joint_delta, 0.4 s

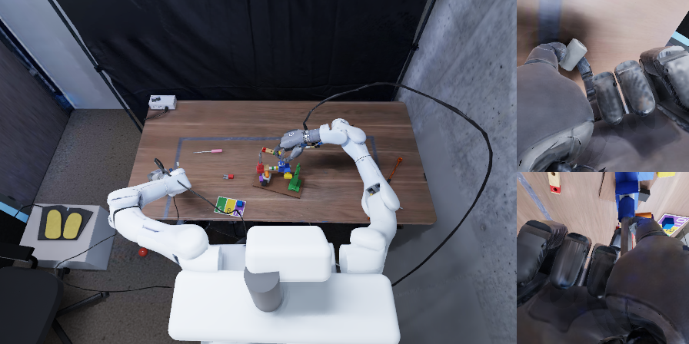R joints -13 -34 -37 -71 -18 53 50, 525 -41 185, -20 22 -95, -66 -75 -4, 10, tips -47 -155 235, -44 -172 235, -25 -147 137, -3 -149 133, 15 -155 126. L joints -21 69 117 -104 -44 66 30, 490 526 11, -20 17 -97, 48 88 6, 17, tips -68 153 225, -69 180 226, -35 153 129, -16 156 127, 5 164 120. Camera -160 41 1321, 48 2 -88, -1 -100 -2

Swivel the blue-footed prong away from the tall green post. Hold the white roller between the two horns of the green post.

R530517480553501534500490 L500500500500500500500483r500500500
